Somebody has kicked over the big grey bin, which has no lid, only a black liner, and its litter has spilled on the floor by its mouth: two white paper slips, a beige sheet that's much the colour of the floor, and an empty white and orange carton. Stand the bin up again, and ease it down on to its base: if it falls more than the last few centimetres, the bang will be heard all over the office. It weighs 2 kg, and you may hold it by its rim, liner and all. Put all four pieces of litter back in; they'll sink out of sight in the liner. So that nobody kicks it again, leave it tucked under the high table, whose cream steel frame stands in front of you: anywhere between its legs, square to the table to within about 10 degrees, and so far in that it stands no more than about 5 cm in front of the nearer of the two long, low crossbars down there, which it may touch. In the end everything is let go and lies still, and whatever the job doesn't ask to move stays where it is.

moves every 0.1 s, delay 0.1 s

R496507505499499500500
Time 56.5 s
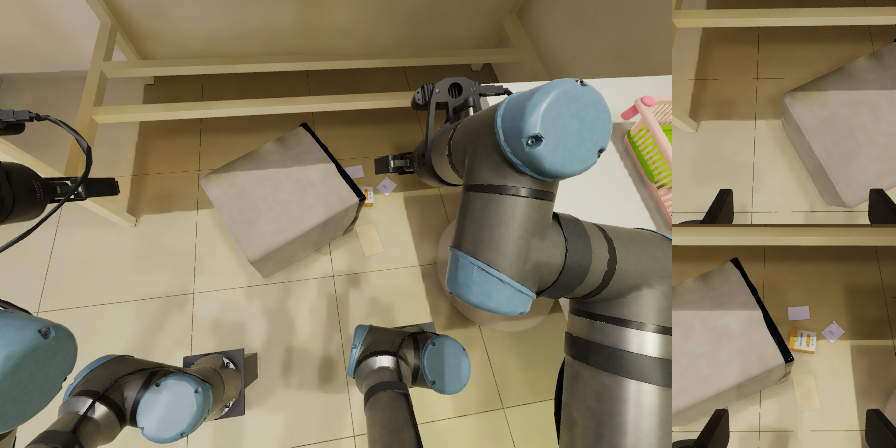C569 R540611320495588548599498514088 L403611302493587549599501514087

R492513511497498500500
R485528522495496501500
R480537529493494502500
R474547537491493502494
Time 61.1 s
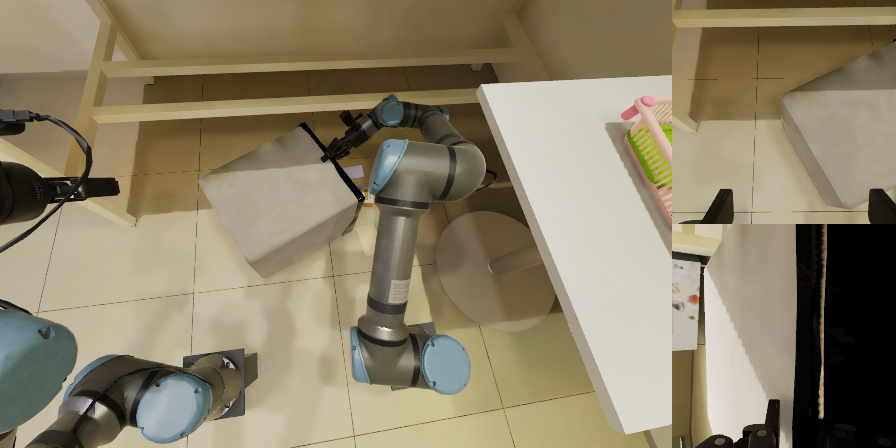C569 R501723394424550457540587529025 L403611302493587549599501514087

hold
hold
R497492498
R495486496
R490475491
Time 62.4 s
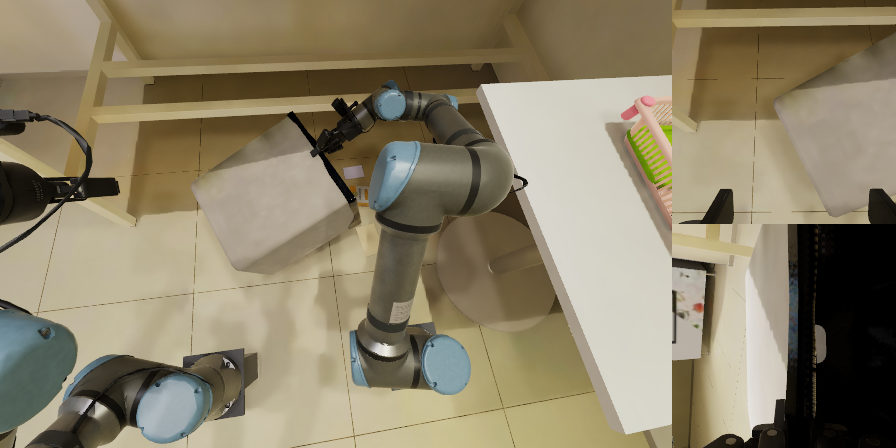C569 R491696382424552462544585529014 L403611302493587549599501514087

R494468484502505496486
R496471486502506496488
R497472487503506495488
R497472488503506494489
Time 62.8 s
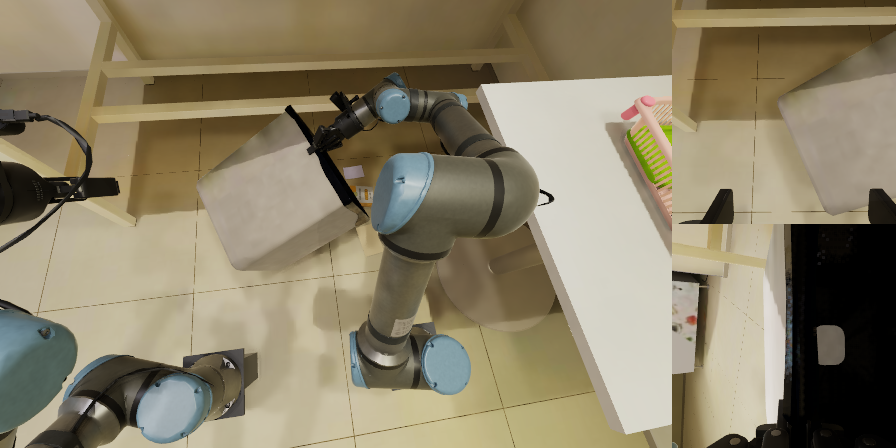C569 R489684376424557469550582528011 L403611302493587549599501514087

R498472488503506493490
R499471489503508492491
R500471491504510490491
R501472493504511488492
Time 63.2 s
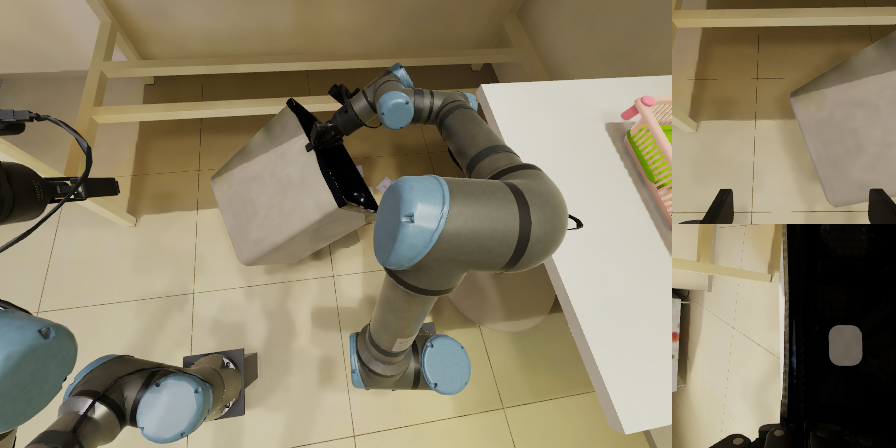C569 R489674372428565478560575527008 L403611302493587549599501514087

R502475495505511487492
R502481496504511487492
R501485497504511487491
R499491498504510486490
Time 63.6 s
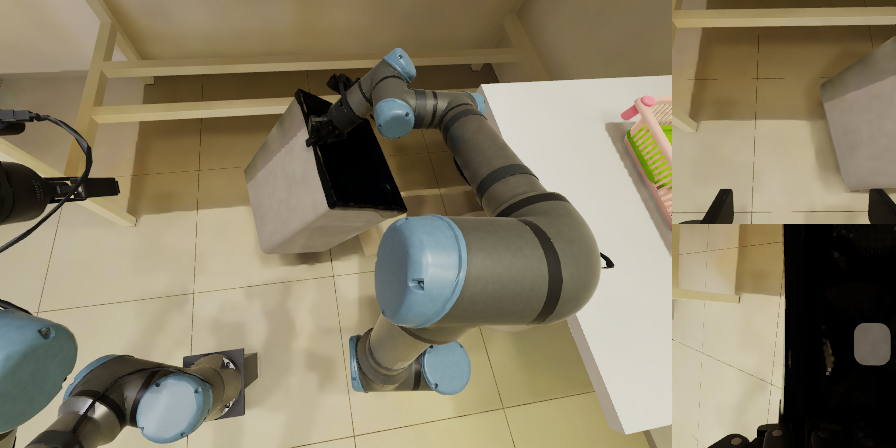C569 R490666370438578492575563521010 L403611302493587549599501514087

R498495499504509485490
R491503498503507485491
R500500500500500500492
R500500500500500500492
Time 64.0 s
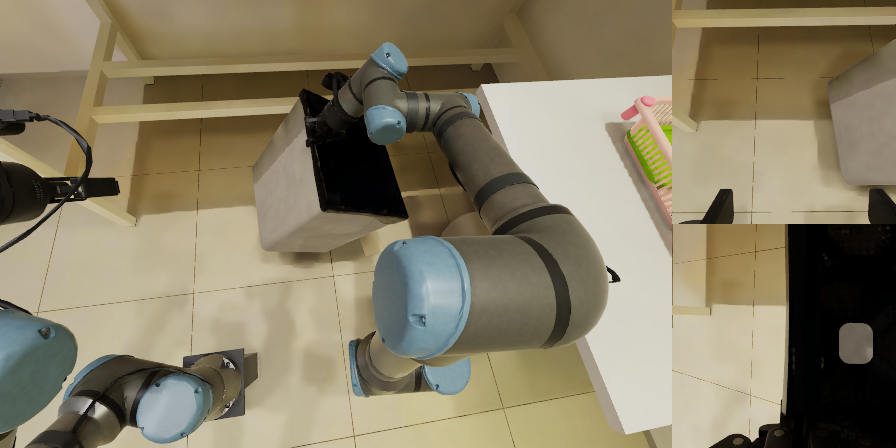C569 R489665369449586499585550516009 L403611302493587549599501514087

R512497504499496508492
R516491505500497507492
R511491503
R515488507500499503492
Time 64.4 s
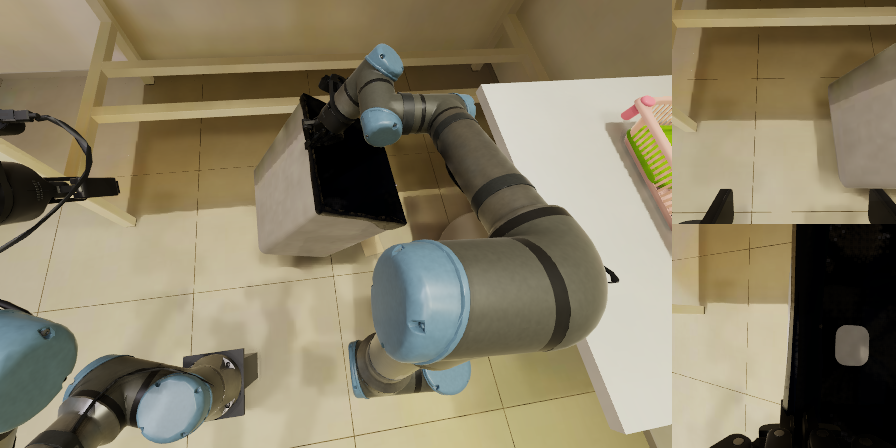C569 R491665369448585498584552517008 L403611302493587549599501514087

R502496502
hold
hold
hold
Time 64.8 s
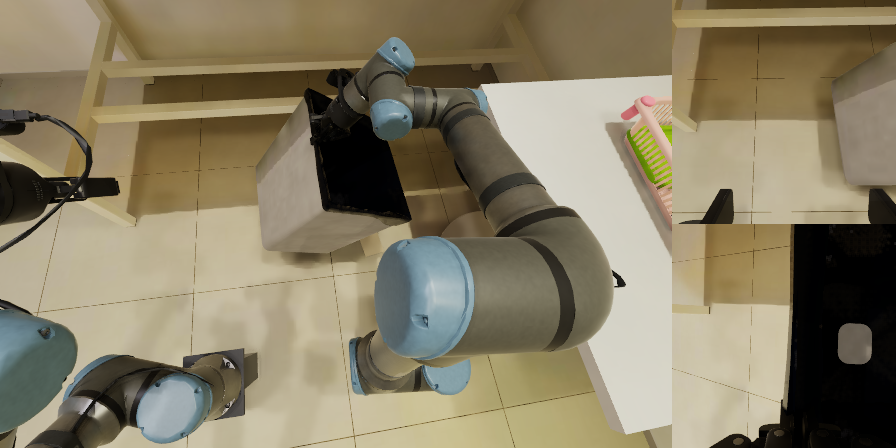C569 R493663370447584497583553518008 L403611302493587549599501514087

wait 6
R494500499501502499492
R488501498501503497492
R476503496502505494492
R470502496502506493492
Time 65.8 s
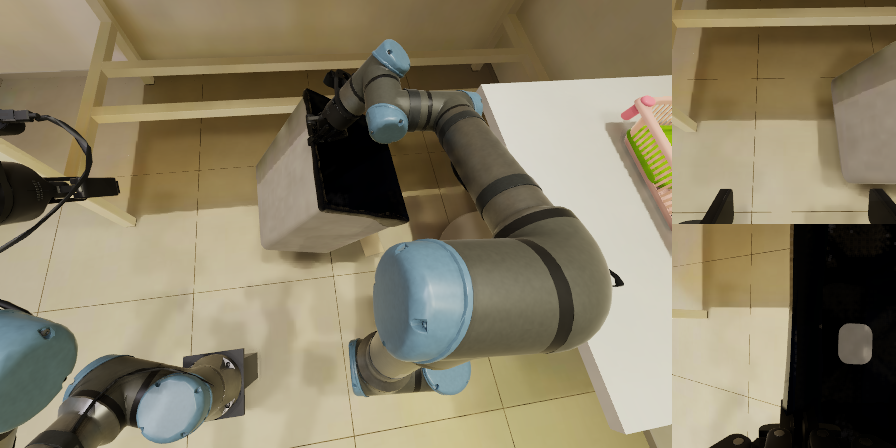C569 R490664370448586499584551516008 L403611302493587549599501514087

R463505495502505493492
R462506495502503494492
R459509495501501494492
R459507495501501495492
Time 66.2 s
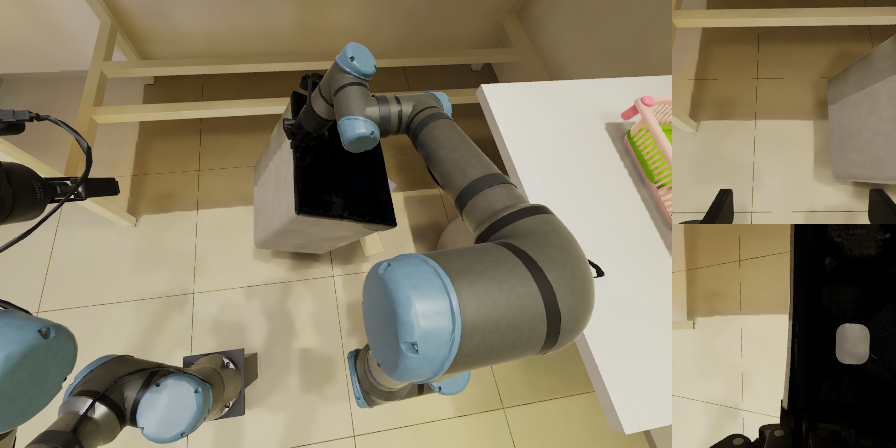C569 R477666368456590504589544512008 L403611302493587549599501514087

R458508495501500495492
R459508495501500495492
R459509495501500495492
R459509495501500495492
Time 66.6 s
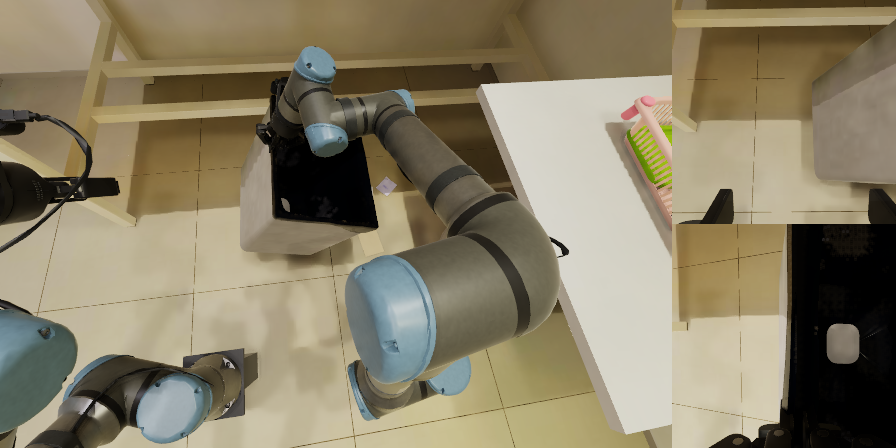C569 R462669366461592505592538512008 L403611302493587549599501514087

R459510494501500494492
R459512494501500493492
R460513494501500492492
R460513494501500492492
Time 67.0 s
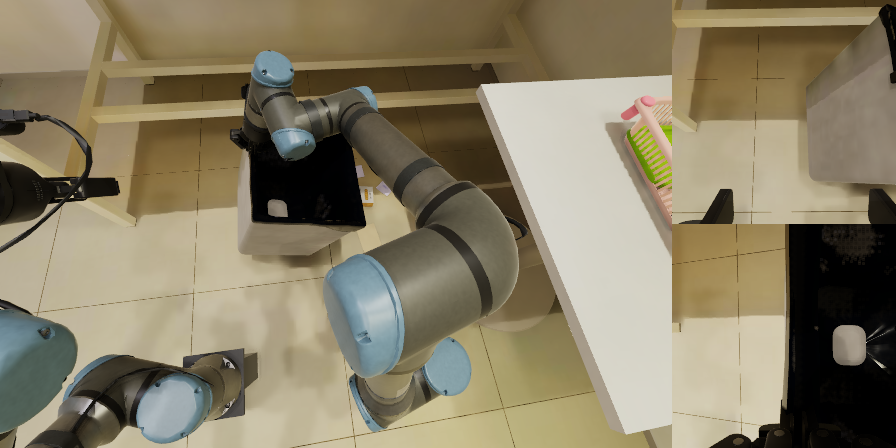C569 R447673364468595507594531513008 L403611302493587549599501514087

R461515494501500491492
R461515494501500492492
R462516495501500492492
R464516495501500492492
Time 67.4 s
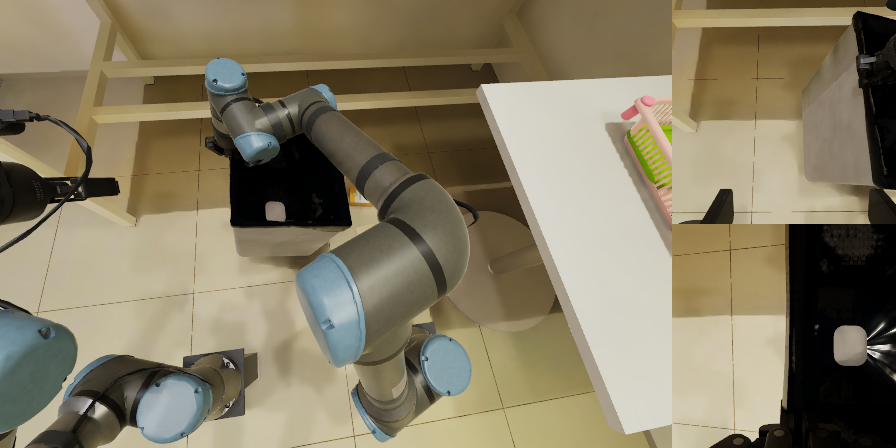C569 R433678362478597508597521513008 L403611302493587549599501514087

R467515495501500493492
R470515495501500493492
R472514496500500494492
R472515496500500493492
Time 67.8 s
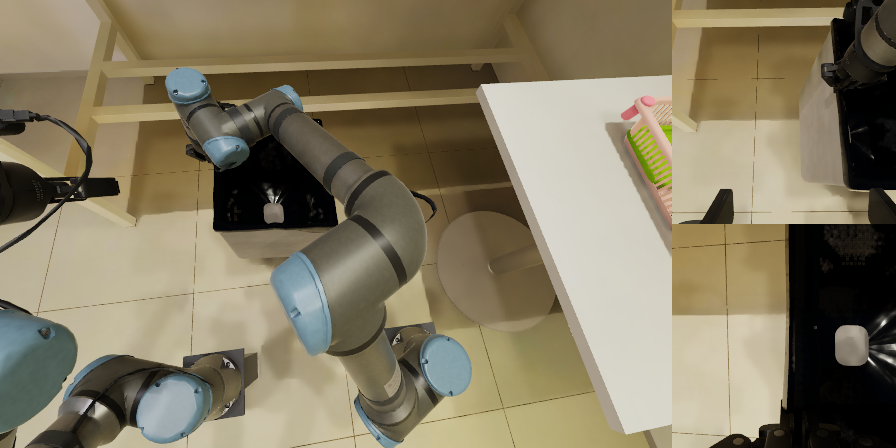C569 R421683360486599509598513513008 L403611302493587549599501514087

R472515496501500494492
R472516496501500494492
R473516496501500494492
R474516496501500494492
